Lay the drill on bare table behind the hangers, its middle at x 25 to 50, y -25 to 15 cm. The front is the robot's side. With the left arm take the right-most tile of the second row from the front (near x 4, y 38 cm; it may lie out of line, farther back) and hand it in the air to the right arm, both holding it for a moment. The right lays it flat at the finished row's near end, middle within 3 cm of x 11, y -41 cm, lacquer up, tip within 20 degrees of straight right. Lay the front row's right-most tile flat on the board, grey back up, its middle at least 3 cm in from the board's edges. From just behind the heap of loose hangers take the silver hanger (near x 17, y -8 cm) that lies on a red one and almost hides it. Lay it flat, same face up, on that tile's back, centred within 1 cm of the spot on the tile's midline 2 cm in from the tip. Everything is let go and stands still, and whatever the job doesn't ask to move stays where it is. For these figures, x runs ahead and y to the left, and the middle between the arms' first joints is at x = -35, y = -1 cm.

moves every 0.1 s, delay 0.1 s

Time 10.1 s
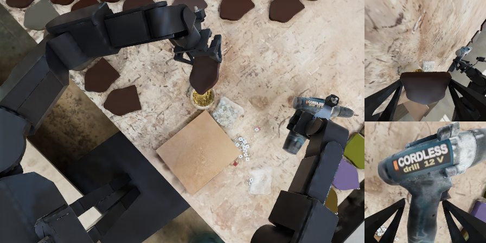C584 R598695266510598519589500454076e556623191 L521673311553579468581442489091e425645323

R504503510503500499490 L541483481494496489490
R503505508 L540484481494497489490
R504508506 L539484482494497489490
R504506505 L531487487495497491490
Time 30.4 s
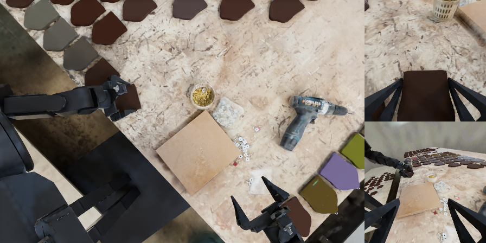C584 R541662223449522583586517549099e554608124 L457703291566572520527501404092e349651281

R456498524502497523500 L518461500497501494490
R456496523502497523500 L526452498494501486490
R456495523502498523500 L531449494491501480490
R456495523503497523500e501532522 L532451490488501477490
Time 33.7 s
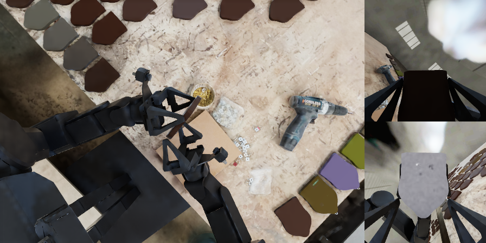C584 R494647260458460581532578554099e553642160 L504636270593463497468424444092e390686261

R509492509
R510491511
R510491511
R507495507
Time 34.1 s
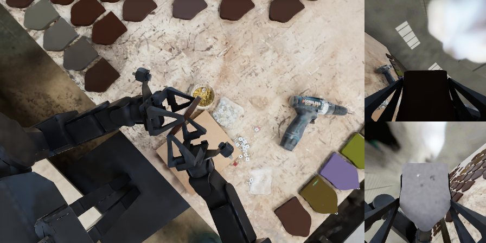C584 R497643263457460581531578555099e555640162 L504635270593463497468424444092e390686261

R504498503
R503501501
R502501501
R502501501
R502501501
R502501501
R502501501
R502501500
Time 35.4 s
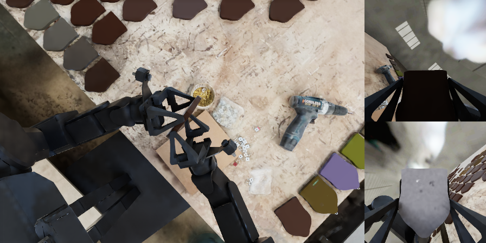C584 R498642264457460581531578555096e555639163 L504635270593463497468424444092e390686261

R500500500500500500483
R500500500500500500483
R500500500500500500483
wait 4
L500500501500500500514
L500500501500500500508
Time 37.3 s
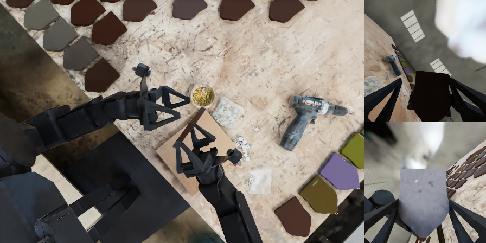C584 R502649258452471583539577550093e556635155 L502643273598481490478415452098e387682268

R508517487486498477490 L531485527503513521500
R504516486487497478490e505477482 L531489526502513522500
R503520485486497478490e503481484 L533498521504511524494
R505519486486498479490 L535509516505510526494
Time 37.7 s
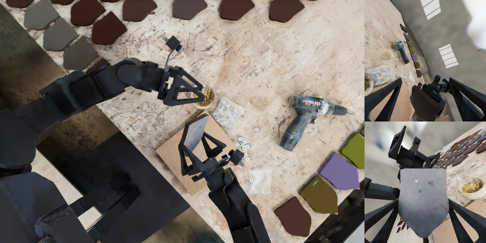C584 R506660254446508584564569534093e560624150 L514641282595514471500411455097e405675293

R506516487487497478490 L537519503510508526487
R504518487487497478490 L538527495513505527490
R502524485485497478490 L538533485514506527486e564459526
R501524485485497478490 L540533485516505526491e569457517
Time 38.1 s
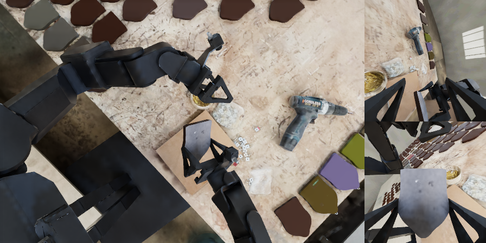C584 R510670250453543577584550523093e561617149 L528649281578553466528423443080e429659312

R501523488486497479490e502496509 L541534479514505527486
R497523489487495480490e502501516 L541533481515505527490
R495524490487495480490 L541533486516504527486
R495527488485495480490 L541535488517504528491
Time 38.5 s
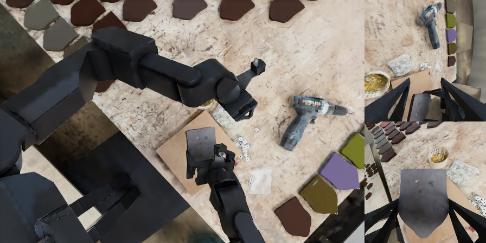C584 R515681246472572563596523516093e562615154 L543662273548584474547450427061e457641313

R495523491488496483490 L541536490517503528486
R496522493490496486490 L541536492517502527491
R495521493493497492490 L533538497515500522495
R496519497498498497490e497515505 L525540502512498517500
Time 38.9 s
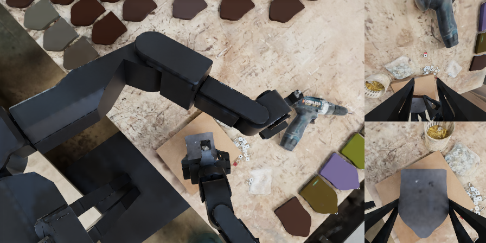C584 R515691242489587549598502518093e563616165 L558675264512599491552486416045e485623298

R499519497e496518497 L512544508507497510500e522497463
R500523495 L504546514504495505500e509508478
R502518497 L499537515504497502500
R502515497 L497533508501497502500
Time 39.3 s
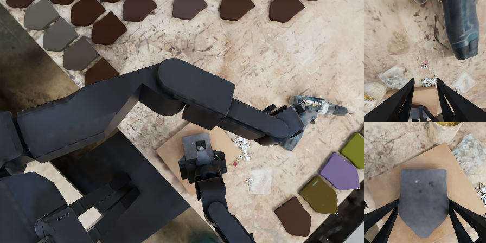C584 R514697242490587548598501519093e562620166 L564690264501600499554499416045e495621284

R499510497 L497519499
R496507496 L499507499
R497505497e498507498
R498504498e498506498 L501501502
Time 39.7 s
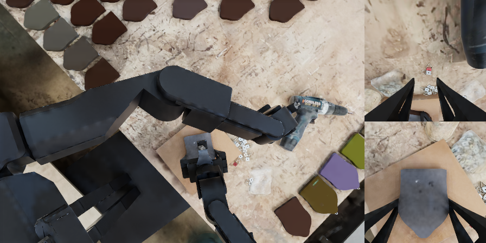C584 R515699242491587548598500518093e561621166 L563697265499600499555499416045e495625281

R498505497
R499504496
R499504496
R499504496
R499505496
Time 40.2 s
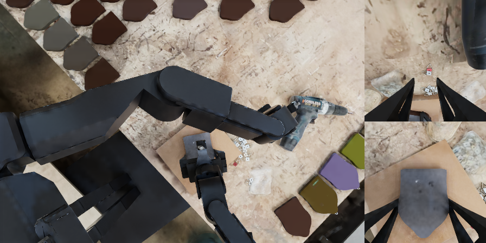C584 R514699242490587548598500519093e561622166 L563697265499600499555500417045e495625281

R499504496
R499504496
R499504496
R499504496
R499504496499500500514
R499504497499500500507
R499503498499500500506
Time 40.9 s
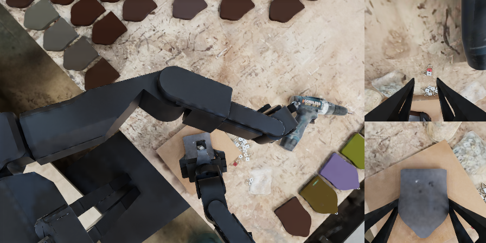C584 R514700242490587549598500519095e561622166 L563697265499600499555500416045e495625281

R501503498
R501503498
R501503498
R501497497
R501491497
R502481494
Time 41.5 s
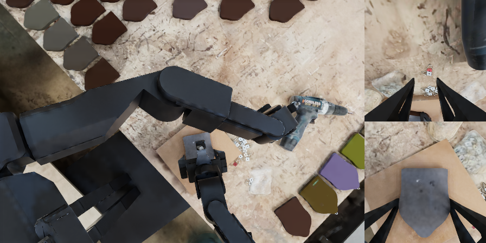C584 R514700242490587548598500519098e561622165 L563697265499600499555500416045e495625281

R505472491
R515469478
R521472468
R530478452e495473429 L499504499
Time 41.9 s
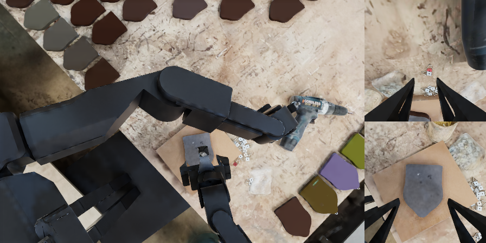C584 R517692236490588547598501520099e562616157 L563697265499600499555500416045e495625281

R532480445e486472420 L499508499e502499497
R536480442501503499500 L498511498e502500496
R535480442 L498510500
R537479446501502498500 L499509500
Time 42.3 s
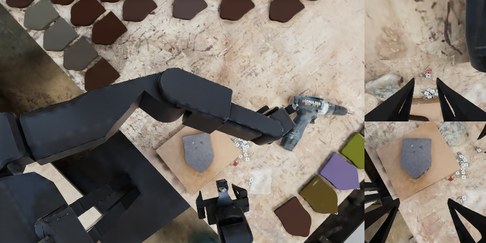C584 R528685213488588546598502521099e556605128 L563700264500600499555499416045e495625280

R537484444500503498500 L497512499
R535489454500504498500 L498508499
R530490463500505498500 L499503500
R517494482500503498500
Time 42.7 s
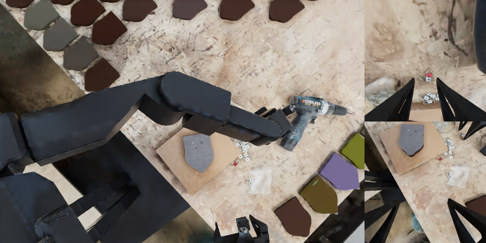C584 R538679193488587547598502521099e544595107 L562703264499600499555499417045e495627279

R510496495500502498500
R504497501
R504497502
R504497502
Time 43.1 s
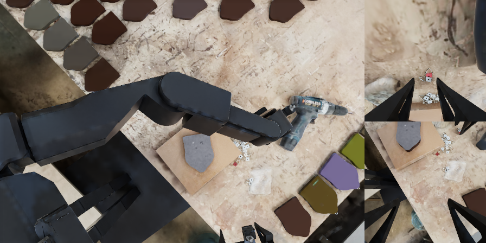C584 R540679190489588547598502519099e541593103 L562703264499600499555499417045e495627279

R504497502
R504497502
R504497502
R503497502
R503497503
R502498502
R502498502
R502498502
R502498502
R502498502
R501498502
hold
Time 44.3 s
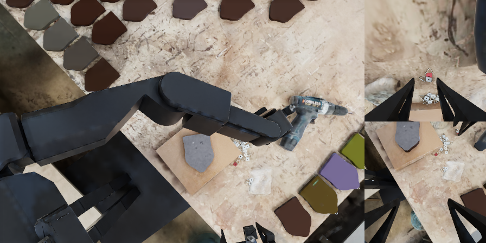C584 R541678190490588547598501519099e541593103 L562703264499600499555499416045e495627279

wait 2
L500502501
L500504501
L499505501
L499506499
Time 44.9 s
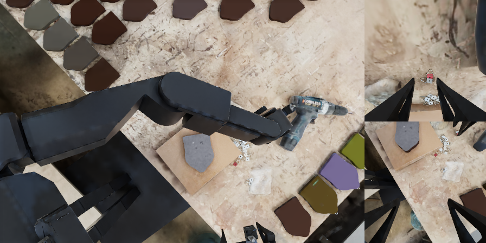C584 R541678190490588547598501519099e541593103 L563704265500600499555500417045e495627279

L498507497
L498508496
L498506495
L498505496
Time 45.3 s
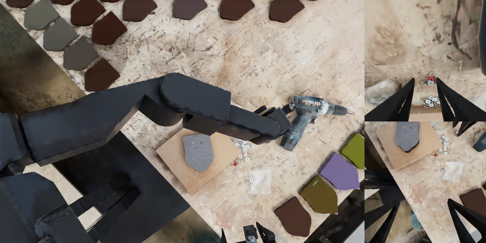C584 R541678190490588547598501519099e541593103 L563705265500600500556500417045e495627278

L498505496499501500495
L498505496500501500495
L498505495499501501492
L497505495499501501492
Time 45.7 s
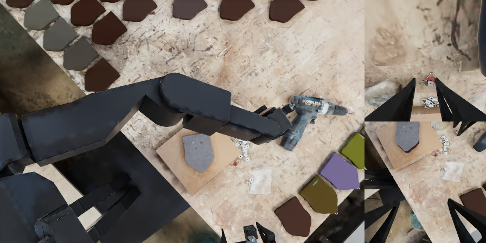C584 R541678191490588547598501519099e541593103 L563705265500600500555500417040e495627278

L497505495499501501492
L497505494499501501492
L497505494499500501492
L497505494499500501492
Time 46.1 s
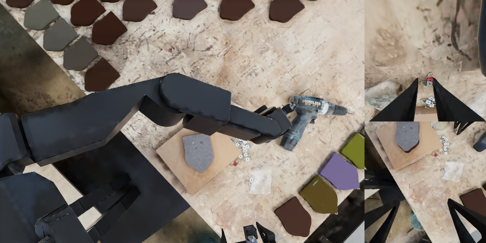C584 R541678191490588547598501519099e541593103 L563705265500600500555500416028e495627278

L497505494499501501492
L497505495499500501492
L497505496499500501492
L497505496499500501495
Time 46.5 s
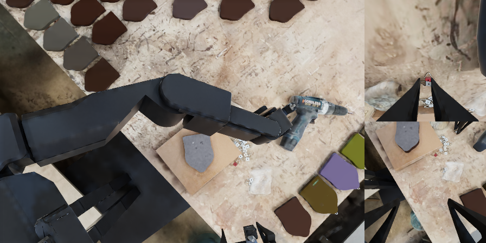C584 R541678191490588547598501519099e541593103 L563705265500600500555500416021e495627278

L497505496499500501495
L497505496499500501506
L497505496
L497501496
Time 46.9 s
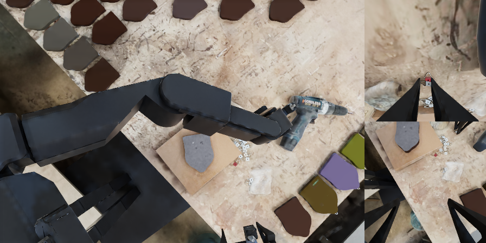C584 R541678191490588547598501519099e541593103 L563705265500600500555500416021e495627278

L497497496
L498488496
L499480498
L501468501
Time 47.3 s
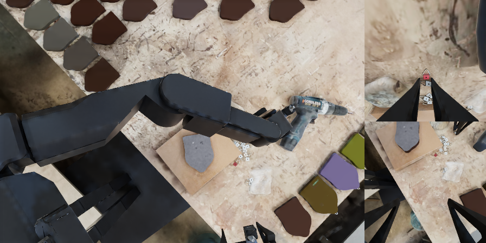C584 R541678191490588547598501519099e541593103 L562703262498600499555500417021e495626279

L503456508
L495456502501504497500
L484462491501508498500
L464478477500515499500
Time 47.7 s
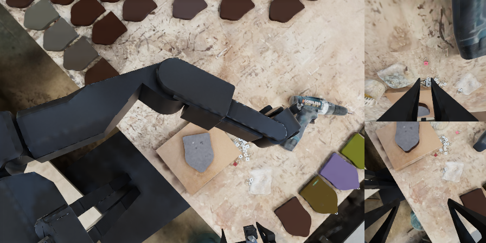C584 R541678191490588547598501519099e541593103 L560689262499600500554500416021e494620285

L452488467500519498500
L443494462499522499500
L442496460499523500500e490495517
L440497460499522500500e494494510
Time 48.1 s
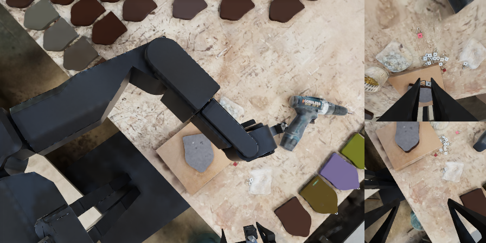C584 R541678191490588547598501519099e541593103 L543685250500600500534500406021e489619294

L439496462500522500500
L449500469500518499500
L456508475500516499500
L471518484499510500500
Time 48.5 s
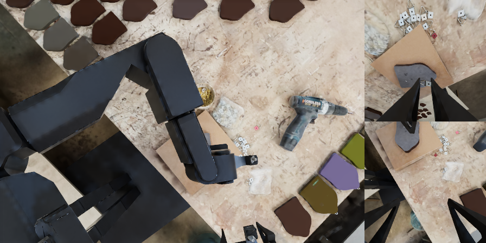C584 R541678191490588547598501519099e541593103 L522686236500600500509500400021e488619295

L481526490499505501500
L491522497
L497515501
L501507504
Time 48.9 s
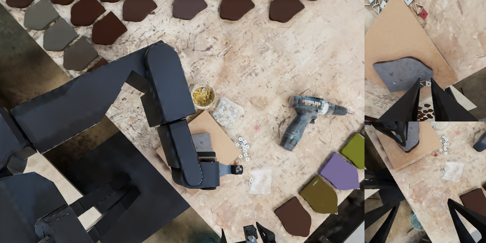C584 R541678191490588547598501519099e541593103 L515694232500600500501500400021e487625294

L500503504
L499501503
L500501503
L500501503
L500501503
L500501503
L500501503
L499501503
L499501503
L499501502
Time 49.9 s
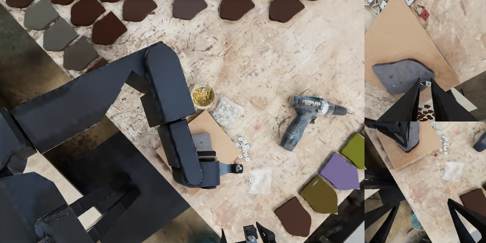C584 R541678191490588547598501519099e541593103 L515695232500600500502500400021e487626294

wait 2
L502501500
L504502499
L504504498
L503504497
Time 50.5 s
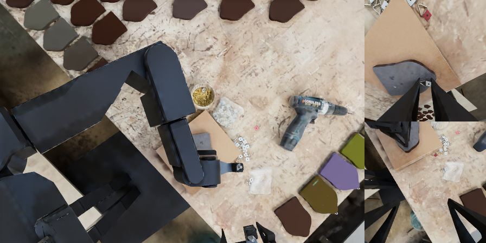C584 R541678191490588547598501519099e541593103 L516696233500600500502500400021e487627294

L501504496
L501504497
L501502497
L501501497
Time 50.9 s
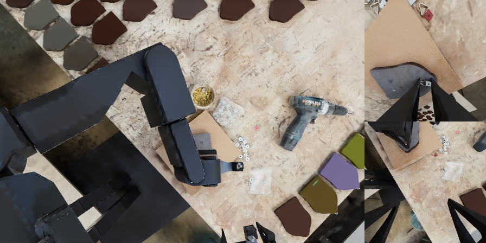C584 R541678191490588547598501519099e541593103 L516697233500600500503500400021e487628294

L501500497
L501500497
L501500497
L501500497
L500500497
L500500497
L501500497
L500500497
L500500497
L500500497
L500500497
L500500497500501500521
L500500497500501500521
L500500498500501500513
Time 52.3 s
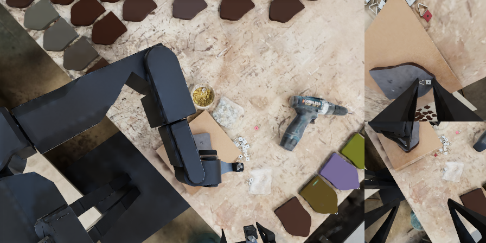C584 R541678191490588547598501519099e541593103 L517697233500600500502500400034e487628293

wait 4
L500495500
L500489500
L497477503
L495466505
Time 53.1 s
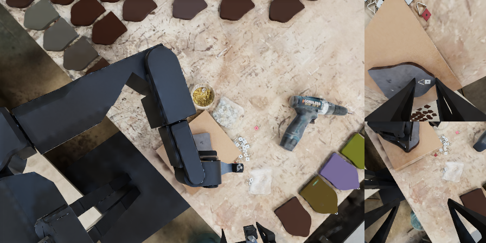C584 R541678191490588547598501519099e541593103 L516697233499600500502501400040e487626294

L491456511
L486452517
L485459518
L487466513
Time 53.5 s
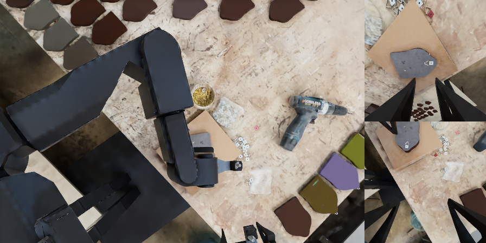C584 R541678191490588547598501519099e541593103 L512683237499600501502501400040e487618298

L492480506
L497489504
L500494503
L500495503
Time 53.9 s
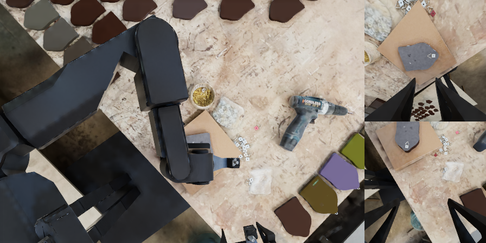C584 R541678191490588547598501519099e541593103 L509677238500600501501501400040e486613301

L500495503
L500494503
L500495503
L500495503
L500494503
L500495503
L500495503
L500495503
L500495503
L500495503
L501495503
L500496502
L500498501
hold
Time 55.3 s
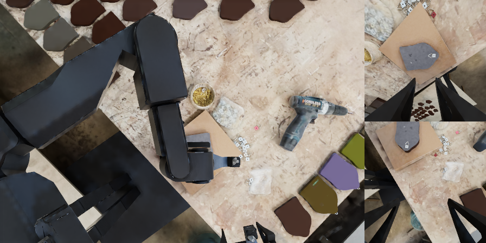C584 R541678191490588547598501519099e541593103 L509676239500600500501500400040e485612302

hold
hold
hold
hold
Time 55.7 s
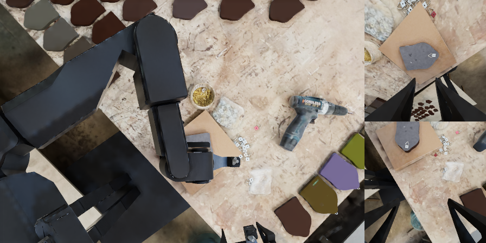C584 R541678191490588547598501519099e541593103 L509676239500600500501500400040e485612302

hold
hold
hold
hold
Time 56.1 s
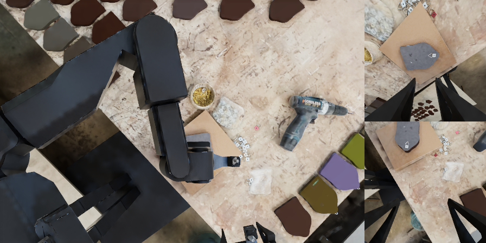C584 R541678191490588547598501519099e541593103 L509676239500600500501500400040e485612302

done
